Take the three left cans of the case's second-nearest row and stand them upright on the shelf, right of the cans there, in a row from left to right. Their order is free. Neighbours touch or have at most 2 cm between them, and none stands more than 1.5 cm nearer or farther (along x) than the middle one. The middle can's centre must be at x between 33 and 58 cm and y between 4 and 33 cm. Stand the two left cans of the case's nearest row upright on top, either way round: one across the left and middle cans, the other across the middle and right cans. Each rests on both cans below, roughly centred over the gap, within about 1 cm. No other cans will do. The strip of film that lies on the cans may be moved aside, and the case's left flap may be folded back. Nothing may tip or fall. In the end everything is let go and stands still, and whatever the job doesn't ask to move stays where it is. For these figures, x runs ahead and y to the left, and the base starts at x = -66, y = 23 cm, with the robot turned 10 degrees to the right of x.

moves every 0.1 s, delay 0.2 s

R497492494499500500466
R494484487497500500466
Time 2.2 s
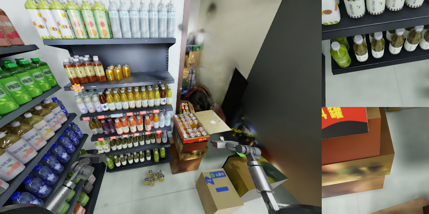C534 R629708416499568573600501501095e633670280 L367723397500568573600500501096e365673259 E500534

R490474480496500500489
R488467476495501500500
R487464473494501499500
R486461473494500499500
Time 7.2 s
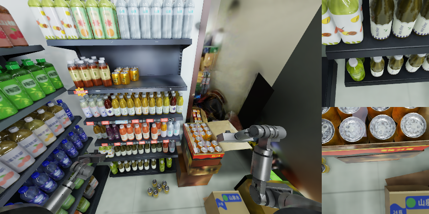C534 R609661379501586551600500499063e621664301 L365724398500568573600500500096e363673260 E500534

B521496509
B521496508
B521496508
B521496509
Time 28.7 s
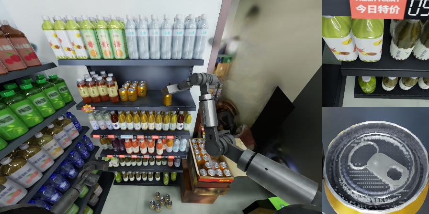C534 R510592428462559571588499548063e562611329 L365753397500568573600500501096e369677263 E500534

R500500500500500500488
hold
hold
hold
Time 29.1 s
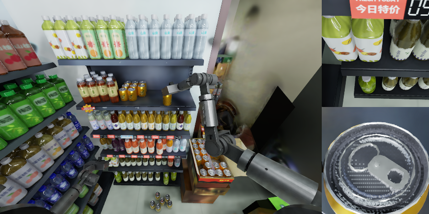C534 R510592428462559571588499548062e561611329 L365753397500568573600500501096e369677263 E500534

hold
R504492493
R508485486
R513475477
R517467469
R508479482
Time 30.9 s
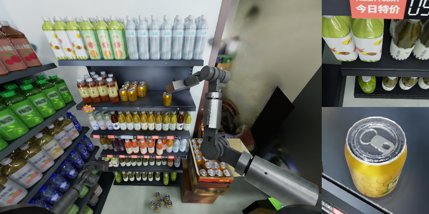C534 R516582417462559571588499548062e554607323 L365754396500568573600500501096e369677263 E500534

R509502504499500502500e507504506
R520504506498500505500e515508511
R530505508498501507500e522513516
R538506509498501507500e530515520
R545506508498500507500e537517523
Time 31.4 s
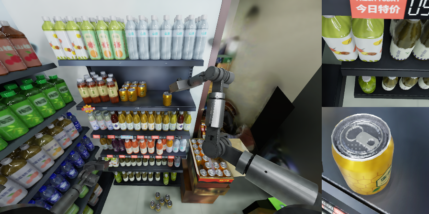C534 R524583419458557570588506548062e560610328 L365754396500568573600500501096e369677263 E500534

R551505505499500508500e543519523
R556504501500499507500e549520522
R559504496500498505500e554520521
R562504489501498504500e559520518
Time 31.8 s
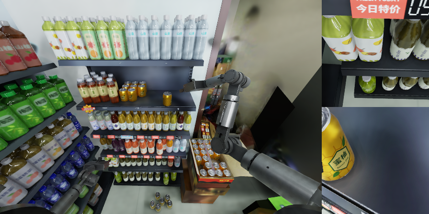C534 R544584420450553568585517550062e578617336 L365754396500568573600500501096e369677263 E500534

R561505483502498502500e562521513
R560508477502497500500e564519509
R557509471503496497500e564517504
R553511468503496495500e562514500
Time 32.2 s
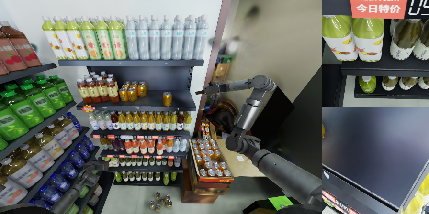C534 R573587410444550566581517556062e607626342 L365754396500568573600500501096e369677263 E500534

R547513467502496494500e558511497
R543515465501496493500e555509494
R538516467501496492500e550506492
R531514471501497492500e541504492
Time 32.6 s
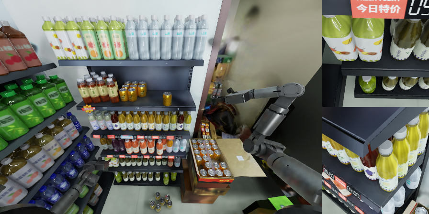C534 R590592397444553564578509561062e628630342 L365754396500568573600500501096e369677263 E500534

R525512476500498493500e533502493
R518510483500498495500e524501494
R511506490500499497500e514501496
R504502496e505499499
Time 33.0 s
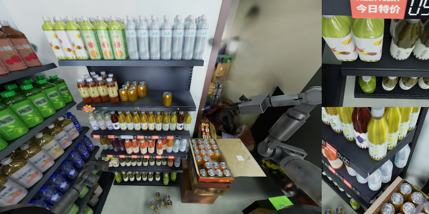C534 R601597385447558562576500565062e643632338 L365754396500568573600500501096e369677263 E500534

hold
hold
hold
hold
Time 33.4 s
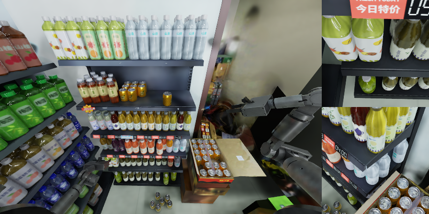C534 R602597385447558562576500565062e645633337 L365754396500568573600500501096e369677263 E500534

R499501502e499501500
R497504505500498501500e498505498
R495508508500495502500e496510494
R493512512500493503500e494515491
R492517516501493503500e493520487
R492524519501492504500e491524483
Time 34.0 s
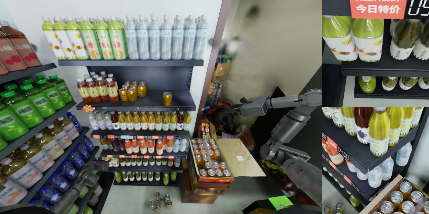C534 R600600389442556559572501570062e644637335 L365754396500568573600500501096e369677263 E500534

R493531522501492506500e490527479
R495538525502493506500e490530475
R497548526502495506500e490530471
R500559524501497506500e490531467
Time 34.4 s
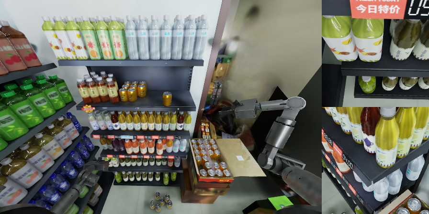C534 R597612399431550553563503578062e640647326 L365754396500568573600500501096e369677263 E500534

R505570523501498505500e491530464
R509579520500500504500e492528462
R512589514499502503500e492527459
R516597506499504501500e492525456
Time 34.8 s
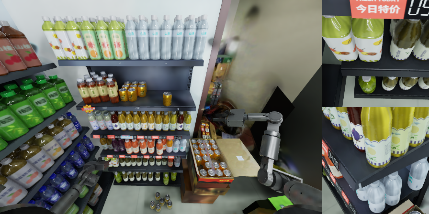C534 R600646411427542553561506579062e635661309 L365754396500568573600500501096e369677263 E500534

R519603497499505499500e493523455
R520605487497505497500e495519456
R521605477496505496500e496516457
R521601468496505494500e496513458
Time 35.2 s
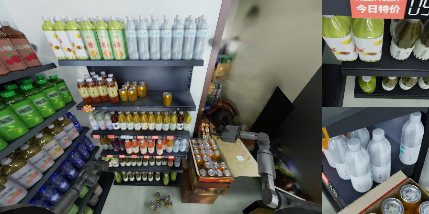C534 R607684410431544557566506575062e633669293 L365754396500568573600500501096e369677263 E500534

R521596462495505493500e497511459
R519586458495504494500e498508464
R517573459495503494500e498506469
R513557463495502495500e499504476
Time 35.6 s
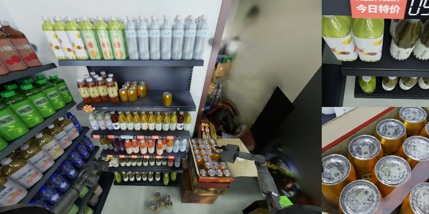C534 R618729393441555559572503569062e632674275 L365754396500568573600500501096e369677263 E500534

R509541472497502496500e499502482
R505523483e499501490
R502508493e500501497
hold
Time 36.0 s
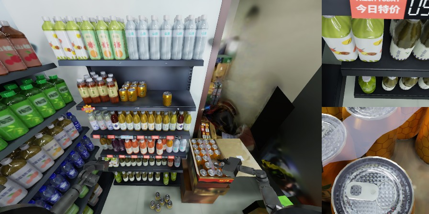C534 R621744383445560558574502567062e631675268 L365754396500568573600500501096e369677263 E500534

hold
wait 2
R500503500
R500505500
R500504501
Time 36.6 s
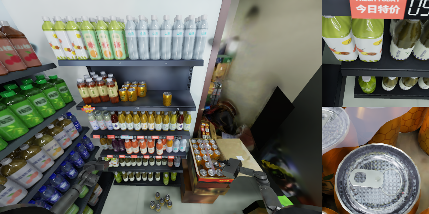C534 R621745382445560558574502567062e631675268 L365754396500568573600500501096e369677263 E500534

R500504501
R500502500
R500502500
R500503500
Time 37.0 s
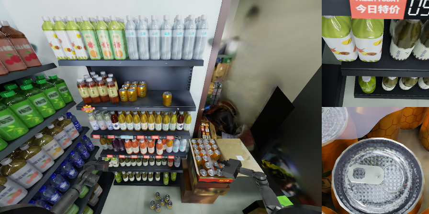C534 R621747383445560558574502567062e631675268 L365754396500568573600500501096e369677263 E500534

R500503500
R500503500
R500503500
R500502500
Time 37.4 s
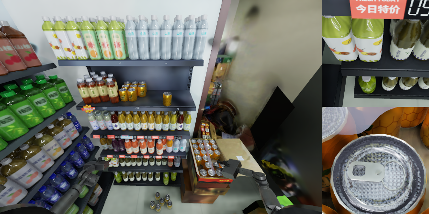C534 R621748383445560558574502567062e631675269 L365754396500568573600500501096e369677263 E500534

R500502500
R500503500
R500503501
R501502501
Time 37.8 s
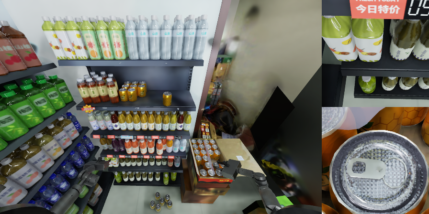C534 R621749382445560558574502567062e631675269 L365754396500568573600500501096e369677263 E500534

R501502500
R500503500
R500502500
R500501500
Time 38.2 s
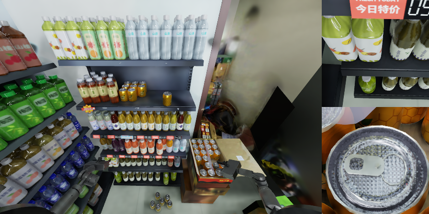C534 R621750383445560558574502567062e631675269 L365754396500568573600500501096e369677263 E500534

hold
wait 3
R500500500500500500460
R500500500499500500460
R500501500499500500460
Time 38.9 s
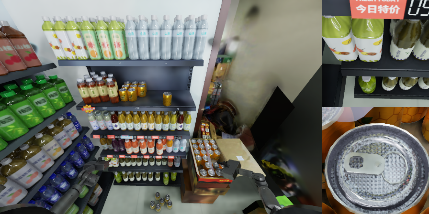C534 R621750383445560558574502567058e631675270 L365754396500568573600500501096e369677263 E500534

R500501500500500500460
R500500500500500500460
R500492500
R500485500
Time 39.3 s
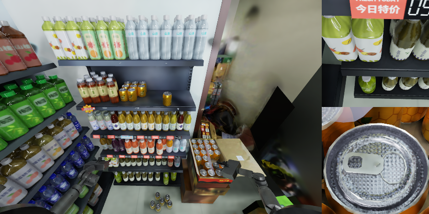C534 R621749383445561558574503567058e631675269 L365754396500568573600500501096e369677263 E500534

R500475501
R500467501
R500464501
R500463502
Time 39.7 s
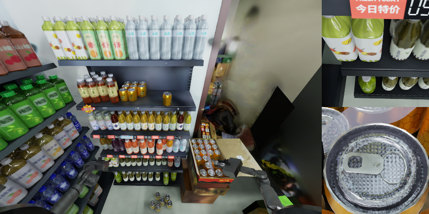C534 R621739383445561558574503567058e631675267 L365754396500568573600500501096e369677263 E500534

R499458502
R499456502
R492453503
R485449504501501499490
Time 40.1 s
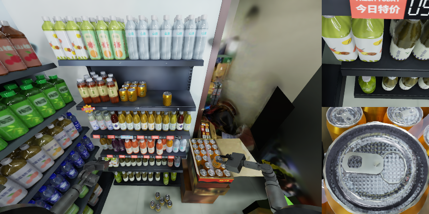C534 R621721384445561558574503567058e632676265 L365754396500568573600500501096e369677263 E500534

R476452505
R469455505502502500490
R466456506502502500490
R465456506501502500490
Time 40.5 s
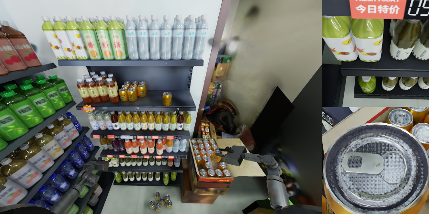C534 R611700386447560560576501565058e628676267 L365754396500568573600500501096e369677263 E500534

R467454506501502500490
R468455506501502500490
R469453506502503500490
R469452506502503500490
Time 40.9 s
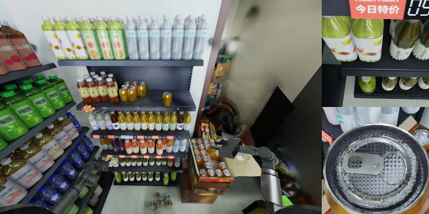C534 R597680388449560562578501563058e620675273 L365754396500568573600500501096e369677263 E500534

R471453505
R472451506501502500490
R473449506501503500490
R474449505501503501490
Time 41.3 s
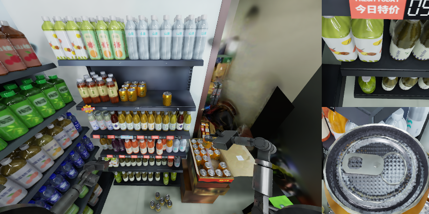C534 R583657390452559565580500560058e610671288 L365754396500568573600500501096e369677263 E500534

R475449506e485481542
R475449505501502500490e485477544
R477449505501503500490
R475447505501503500490
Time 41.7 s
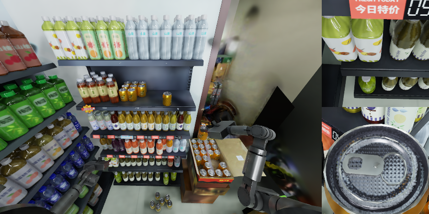C534 R572636392454559567582500557058e600661305 L365754396500568573600500501096e369677263 E500534

R475448506501503500490
R475448505501502501490
R475447504500502501490
R475448504500503500490
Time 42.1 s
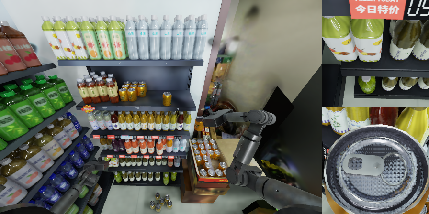C534 R562616394457559568584500554058e591648320 L365754396500568573600500501096e369677263 E500534

R475448505501503500490
R475448505501502500490e479453524
R478453503501502500490
R481459503501502500490
